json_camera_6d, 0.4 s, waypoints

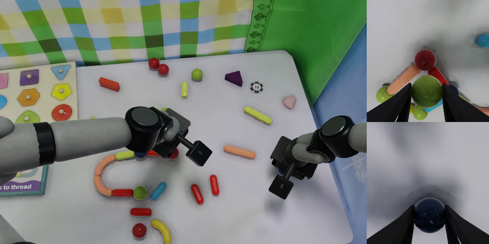R 265 121 850, 0 46 89, -85 -47 24, 34. L -37 56 809, 0 38 92, -57 76 -31, 34. Camera 830, 0 -46 -89
{"right": {"position": [0.265, 0.121, 0.850], "rotation": [-0.529, 0.753, -0.391, -0.849, -0.472, 0.239], "gripper": 0.034}, "left": {"position": [-0.037, 0.056, 0.809], "rotation": [0.818, 0.530, -0.222, -0.575, 0.758, -0.309], "gripper": 0.034}}

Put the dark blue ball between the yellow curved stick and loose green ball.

{"right": {"position": [0.256, 0.095, 0.798], "rotation": [-0.530, 0.752, -0.392, -0.848, -0.472, 0.241], "gripper": 0.028}, "left": {"position": [-0.013, 0.132, 0.776], "rotation": [0.801, 0.534, -0.272, -0.599, 0.720, -0.350], "gripper": 0.028}}
